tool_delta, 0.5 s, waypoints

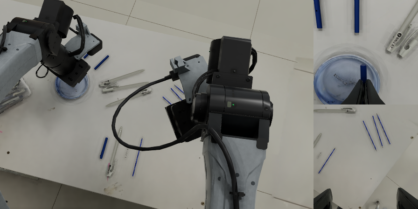R 71 580 177, -13 95 29, 93 1 38, 67. L -202 753 334, 15 98 10, 78 -6 -63, 4. Camera 812, 0 95 32, 100 0 0

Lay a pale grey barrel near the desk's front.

R545464567514491453482 L442502460510508483496
